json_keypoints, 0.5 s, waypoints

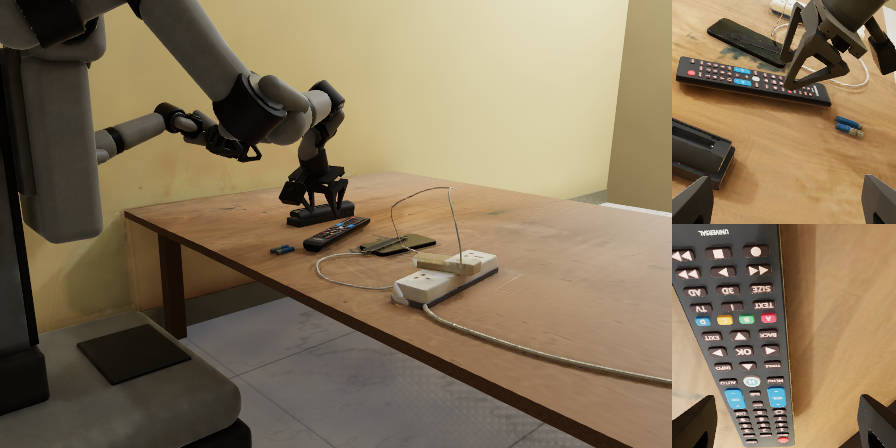R 478 -93 69, 32 12 -94, -33 94 1, 61. L 452 165 166, 16 -96 -24, -91 -24 33, 63. Camera -258 -1025 341, 62 75 -25, 77 -64 0
{"right": {"points": [438.8, -106.9, 181.2, 491.0, -131.1, 68.3, 464.1, -54.2, 68.8]}, "left": {"points": [432.3, 279.9, 194.9, 414.1, 155.3, 179.2, 489.9, 175.2, 152.2]}}

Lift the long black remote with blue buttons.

{"right": {"points": [427.9, -137.5, 177.4, 481.0, -159.1, 64.3, 450.2, -83.1, 65.1]}, "left": {"points": [432.4, 279.9, 194.8, 413.5, 155.1, 179.4, 490.6, 175.2, 152.0]}}
